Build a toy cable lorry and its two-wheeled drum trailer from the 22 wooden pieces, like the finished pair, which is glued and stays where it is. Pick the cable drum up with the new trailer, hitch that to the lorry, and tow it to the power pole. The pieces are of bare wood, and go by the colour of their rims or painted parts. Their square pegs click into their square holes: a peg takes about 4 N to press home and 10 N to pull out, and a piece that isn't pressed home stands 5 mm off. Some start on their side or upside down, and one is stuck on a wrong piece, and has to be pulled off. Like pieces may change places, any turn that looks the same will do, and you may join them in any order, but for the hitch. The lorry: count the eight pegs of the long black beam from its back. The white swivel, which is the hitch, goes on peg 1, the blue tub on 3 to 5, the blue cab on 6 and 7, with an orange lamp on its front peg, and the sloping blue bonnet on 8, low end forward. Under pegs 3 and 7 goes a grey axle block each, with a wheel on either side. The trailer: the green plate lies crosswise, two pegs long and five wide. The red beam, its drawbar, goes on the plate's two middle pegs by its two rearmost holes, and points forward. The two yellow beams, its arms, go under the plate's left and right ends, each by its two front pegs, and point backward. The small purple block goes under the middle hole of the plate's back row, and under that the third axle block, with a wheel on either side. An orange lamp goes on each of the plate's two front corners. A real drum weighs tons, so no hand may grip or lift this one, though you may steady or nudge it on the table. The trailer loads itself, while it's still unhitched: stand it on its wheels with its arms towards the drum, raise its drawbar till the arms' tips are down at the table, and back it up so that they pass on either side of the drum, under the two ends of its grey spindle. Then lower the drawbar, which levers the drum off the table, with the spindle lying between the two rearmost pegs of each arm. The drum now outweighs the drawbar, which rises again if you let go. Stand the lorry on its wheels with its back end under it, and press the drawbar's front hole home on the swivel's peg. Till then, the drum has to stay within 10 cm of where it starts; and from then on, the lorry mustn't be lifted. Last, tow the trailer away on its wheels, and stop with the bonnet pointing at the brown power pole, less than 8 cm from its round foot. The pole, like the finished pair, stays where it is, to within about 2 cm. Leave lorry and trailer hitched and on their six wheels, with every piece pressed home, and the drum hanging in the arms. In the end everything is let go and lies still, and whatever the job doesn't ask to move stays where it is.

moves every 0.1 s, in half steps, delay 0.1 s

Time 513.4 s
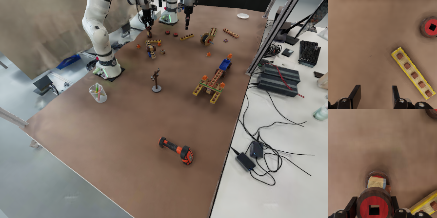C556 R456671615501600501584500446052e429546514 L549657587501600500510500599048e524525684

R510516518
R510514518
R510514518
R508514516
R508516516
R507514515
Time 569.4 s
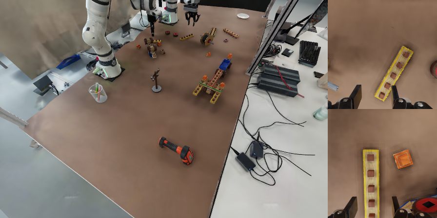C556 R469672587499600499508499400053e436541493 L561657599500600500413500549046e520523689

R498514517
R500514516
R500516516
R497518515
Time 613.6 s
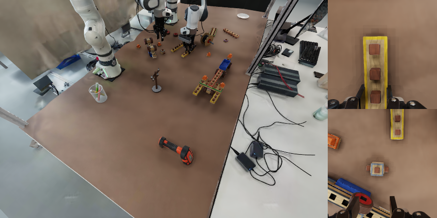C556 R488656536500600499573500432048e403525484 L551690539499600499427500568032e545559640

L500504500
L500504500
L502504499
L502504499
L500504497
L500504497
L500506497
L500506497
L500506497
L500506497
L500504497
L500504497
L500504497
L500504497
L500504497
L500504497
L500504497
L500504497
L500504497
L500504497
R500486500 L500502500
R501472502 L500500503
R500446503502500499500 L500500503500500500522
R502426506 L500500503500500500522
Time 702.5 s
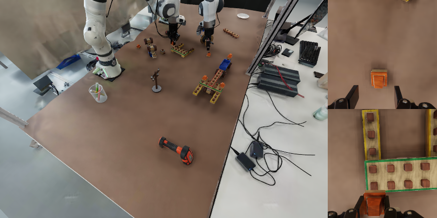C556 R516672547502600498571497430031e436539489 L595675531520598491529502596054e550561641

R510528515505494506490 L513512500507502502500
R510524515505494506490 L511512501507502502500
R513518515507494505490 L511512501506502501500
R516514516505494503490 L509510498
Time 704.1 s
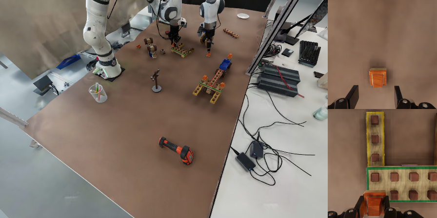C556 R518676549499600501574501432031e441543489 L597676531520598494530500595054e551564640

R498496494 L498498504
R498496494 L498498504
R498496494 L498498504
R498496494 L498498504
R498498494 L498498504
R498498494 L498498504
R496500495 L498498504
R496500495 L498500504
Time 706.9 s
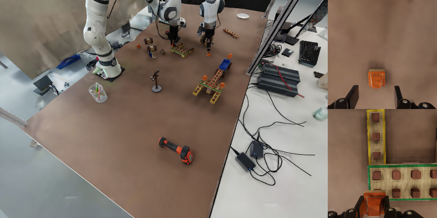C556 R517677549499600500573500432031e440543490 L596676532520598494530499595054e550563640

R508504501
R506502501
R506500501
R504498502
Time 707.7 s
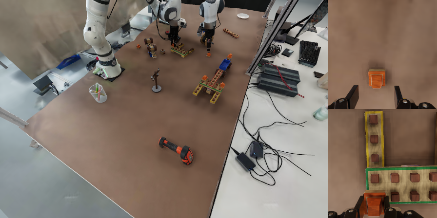C556 R518678550500600500573500432031e441543490 L596676531520598494530500595054e550563640

hold
hold
R500498500
R500500500
hold
hold
R498502501
hold
hold
R498502501
hold
hold
R500502500
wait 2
R499502498
R499502498
R499504498
R499504498
R502504499
R502506499
R502506499
R502506499
R502506499
R500506500
R500504500
hold
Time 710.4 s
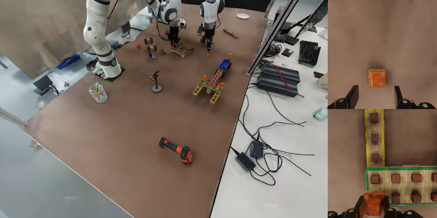C556 R518680550500600499573500432031e442544490 L596676531520598494530500595054e550563640

hold
hold
hold
hold
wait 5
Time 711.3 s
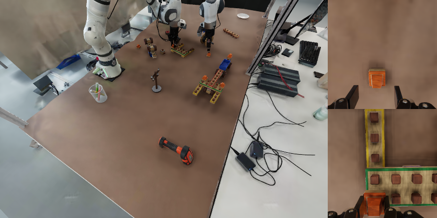C556 R518680550500600500573500432031e442544490 L596676531520598494530500595054e550563640

hold
R499500498
R499502498
R499506498
R499508498
R497512497
R495518497500500503490
R493524495
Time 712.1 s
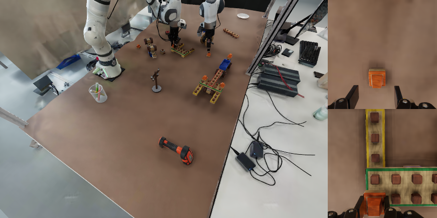C556 R518680550500600500573500432031e442544490 L596676531520598494530500595054e550563640

R492528496
R492532496
R489536496
R488540495499500506490
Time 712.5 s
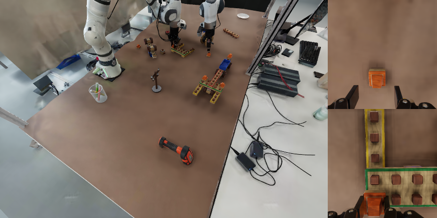C556 R518681550500600500573500431031e442545490 L596676531520598494530500595054e550563640

R486542493
R488538495
R488538495
R488538495
R488538495
R489530496
R492524496
R493516498500500503490
R496510498
R497504500
R498498501500500500490
R498494501
R498490501
R498488501
R498484501
R498484501
R498486501
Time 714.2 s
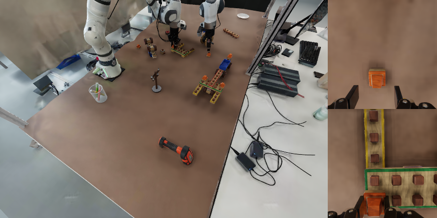C556 R518681550500600500573500431031e443545491 L596676531520598494530500595054e550563640

R497488500
R496490501
R496490501
R496490501
R496490501
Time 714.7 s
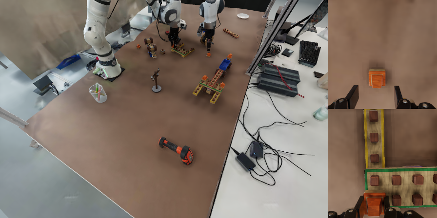C556 R518681550501600500573500431031e442545491 L596676531520598494530500595054e550563640

R494492499
R493496498
R493498495
R493500495
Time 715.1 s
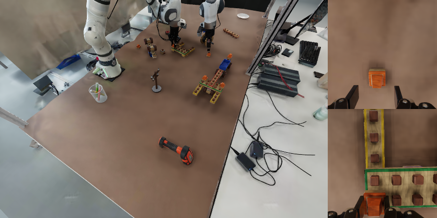C556 R518680550501600500573499432031e442544491 L596676531520598494530500595054e550563640

R496500495
R497500497
hold
hold
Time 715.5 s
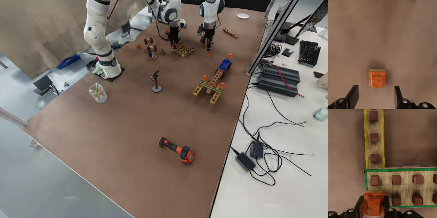C556 R518680550500600499573500431031e442544490 L596676531520598494530500595054e550563640

hold
hold
hold
hold
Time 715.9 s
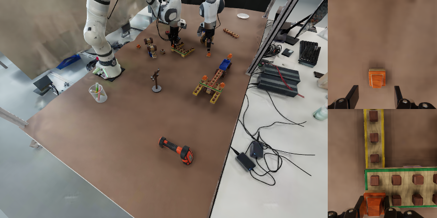C556 R518680550500600500573500431031e442544490 L596676531520598494530500595054e551564640

R498510501 L505512496
R498520501 L509526495
R501520502 L510538494
R501518502 L512544493
R505516503 L515544493
R507514505 L515540493
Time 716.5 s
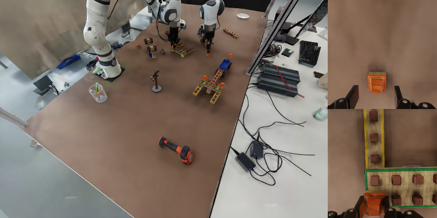C556 R517680550499600499573500431031e442544490 L597681531519598494530500596054e551566639

R507514505499500498514 L515534493
R507514505499500498514 L515530493
R507514505499500498514 L515524496
R508512504500500497507 L515520496
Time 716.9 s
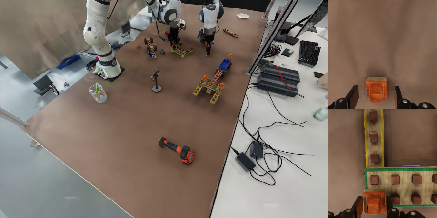C556 R517681549499600499573500431042e442544490 L597686530519598494529500596054e552570637

R509492505 L513516497
R509470505 L513514497
R508454504 L510508497
R504444502 L509504498
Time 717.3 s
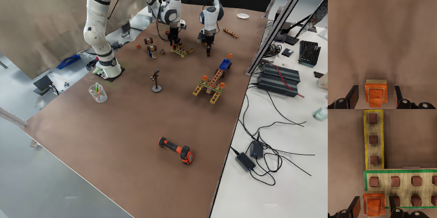C556 R518680550500600500572500431045e442544490 L598689530518598494529501596054e553572636

R496442498 L509502498
R489446496 L507500499
R483454496 L508500501
R483462496 L508500501
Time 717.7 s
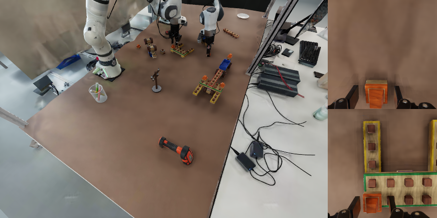C556 R520674551502600500572498431045e440543490 L598690530519598494529501596054e553573636

R482466494 L507500499
R482468494499500506500 L504500499
R484466493499498506500
R484468493499498506500
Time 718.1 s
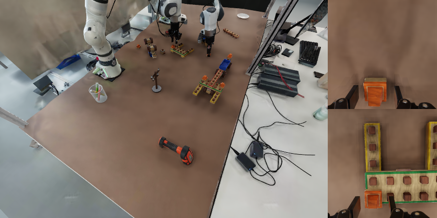C556 R520671551503600500572498431045e438541490 L599690530520598494529500596054e553573636

R485472494499498506500
R485478494499498506500
R485482494499498506500
R485486494499498506500
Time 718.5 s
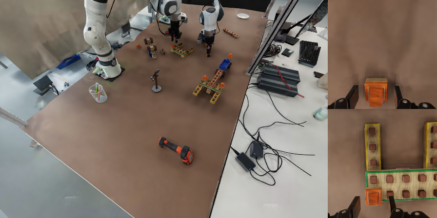C556 R520669551503600499572498430045e437540490 L599690530520598494530500595054e552573636

R485486494499498506500
R485486494499498506500
R489486496
R493490495
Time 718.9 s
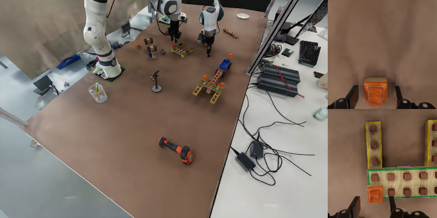C556 R518668551501600499572498430045e437540490 L599690530520598494530500595054e553573636

R496494495
R499500496
R499504498
R499504498
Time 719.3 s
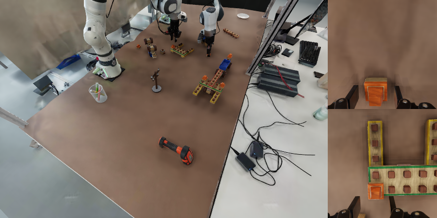C556 R518667550500600499572499431045e436539489 L599690530520598494530500595054e553573636

R498504501
R498504501
R498504501
R498504501
R498504501
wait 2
L500500500501500502460
L500500500501500502460
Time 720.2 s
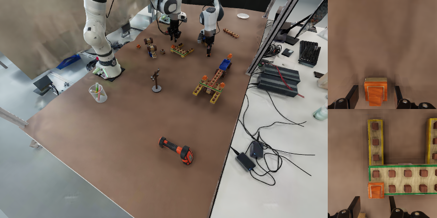C556 R518667550500600499573499431045e436539489 L599690530520598494530500595052e553573636

L498500501501500502460
L500500503501500502460
L497500503501500502468
L497500503501500502470
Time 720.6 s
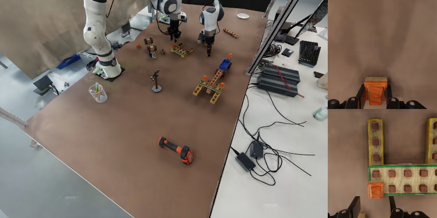C556 R518667550500600499573499431045e436539489 L600690529520598494530500595031e553573636

L497500503501500502470
L497500503501500502470
L497500503
hold
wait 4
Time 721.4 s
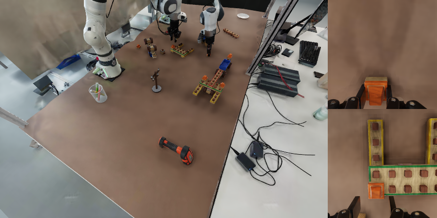C556 R518667550500600499573499431045e436539489 L599690530520598494530499595031e553573636

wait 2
R500496484500504500500
R499492467500506500500
R497484440500512500500
R495478413500516500500
R493476420499514498500
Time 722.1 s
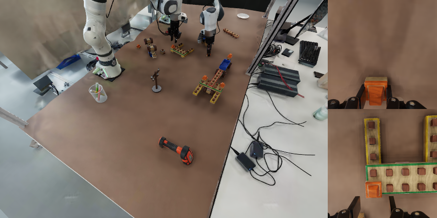C556 R518667547499600500570500429045e436539488 L599690530520598494530499595031e553573636

R488470411499514498500
R484466409499514498500
R482464403499514498500
R482462395499514498500
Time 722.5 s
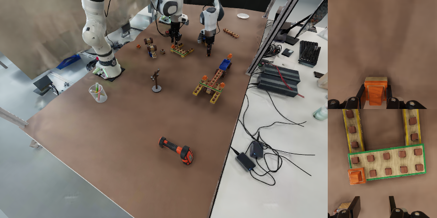C556 R518665536499600500563501423045e432536484 L599690530520598494530499595031e553573636

R483462389499516498500
R481462390500516497500
R480464392500516497500 L500488500
R480464392499514498500 L500474500
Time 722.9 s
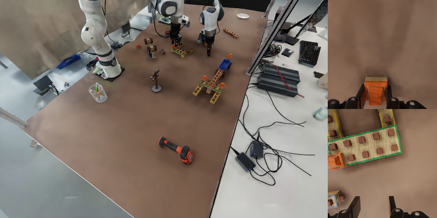C556 R518661522499600500555501417045e426532481 L599690530520598494530499595031e553573636

R480464395499514498500 L500464500
R481464396499514498500 L484450500500504500490
R478464396499516498500 L467442501500506500490
R478464399500514500500 L454438504500510500490
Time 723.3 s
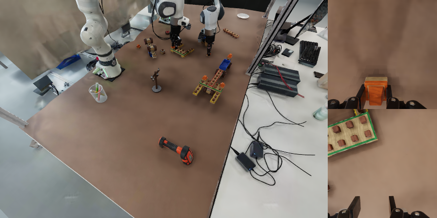C556 R518658508500600500547500412045e420529478 L599687529519598494531500595031e552572636

R476466406500514500500 L432446510500514500490
R477468413498512501500 L415456516502518499490
R476470418498512501500 L402466520502520499490
R476474440500506503500 L421474521500516497490
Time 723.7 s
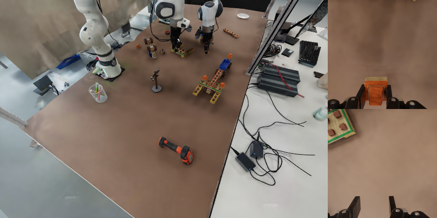C556 R517654493501600500538499408045e415527476 L588680527517598493539500592031e550567638

R475476448500506503500 L423474520499518496490
R476476452501504504500 L423474517499520496490
R476476450499506506500 L416472515498522494490
R477478457 L434474511496518493490
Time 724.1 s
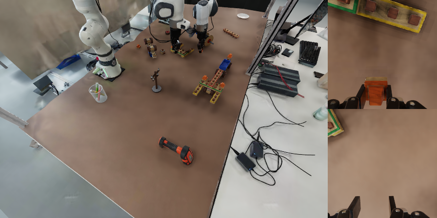C556 R517653487502600500534500406045e413526476 L577679528515599493545499589031e546563638

R478480464 L431474511495520494490
R477482470500500503500 L428474511494522492490
R478482471500500503500 L420472510494524492490
R478484474 L438476510494518492490
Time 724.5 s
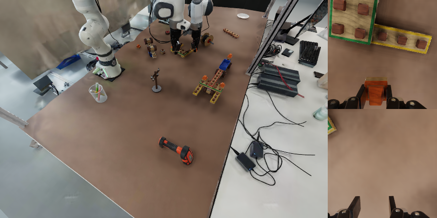C556 R516652483501600500532499405045e412526475 L564677527514599492553499585031e542559639

R479484481 L432474510494520492490
R480486485 L435474510494520492490
R481488490 L437474509494520492490
R480488491 L450478508494516492490
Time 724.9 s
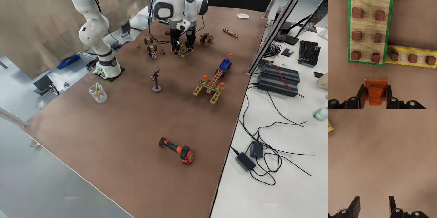C556 R516651481502600500531499405045e411526475 L553675527513599491560499580031e539556640

R480488491 L458482509494514492490
R482488491 L467486507492514491490
R488490492 L472490507492512491490
R493494495 L475492508492512494490
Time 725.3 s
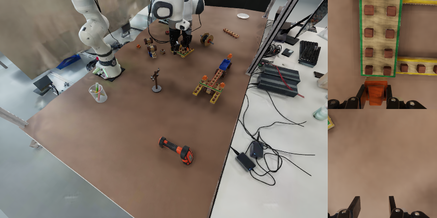C556 R514650480500600500532500405045e410525475 L545674528513599490565499576031e537555641

L480490507492510494490
L490496506492508494490
R501504502 L497500505492506494490
R504504502 L501504504492504494490
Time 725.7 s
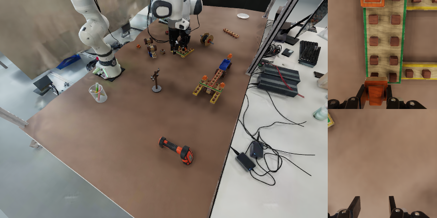C556 R513649480500600500532500405045e409525475 L542675528513599490567499574031e536554641

R504502502 L503508503492504494490
R504502502 L504506502492504494490
R504502502 L506502501492502494490
R504502502 L507500499492502494490
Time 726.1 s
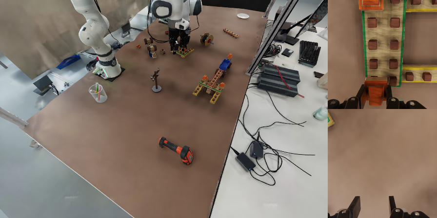C556 R513649480500600500532500405045e409525475 L541676529513599490568499574031e536554641

R504502502 L507498496492502494490
R504502502 L507498496492502494490
R504502502 L507498496492502494490
R504502502 L506498501495500494490
R504502502 L503498503496498495490
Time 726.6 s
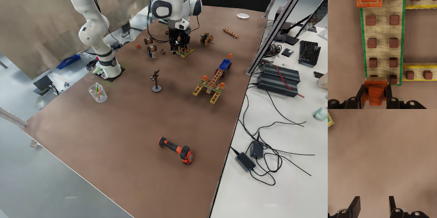C556 R513650480500600500532500405045e409525475 L542677528514598487569500572031e535554641

R504502502 L500494503
R504500502 L500492503
R504500502 L500492503
R507498502 L503494503
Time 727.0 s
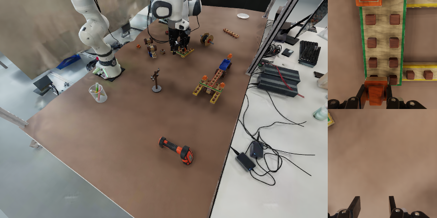C556 R513650480500600500532500405045e409525475 L542676528515598486568500573031e535554641

R504500502 L503498503
R504500502
hold
hold
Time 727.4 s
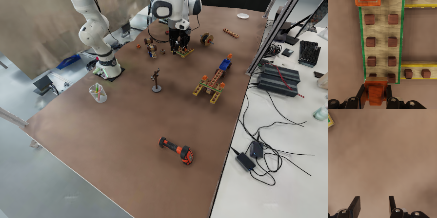C556 R514650480500600500532500405045e409525475 L542676528516598486568499573031e535553641

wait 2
L495502494
L489502491
L487504487
L488504489
L493506488
L497506490
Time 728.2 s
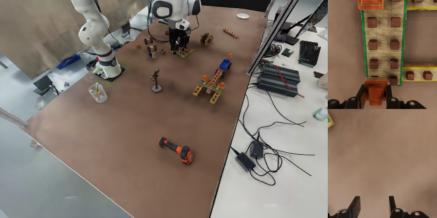C556 R514650480500600500533500405045e409525475 L541676528516598486568499573031e534553641

L499508490
L499508490
L499510490
L499510490
L499512490
L499512490
L499512490
L499512490
L499512490
L501510489
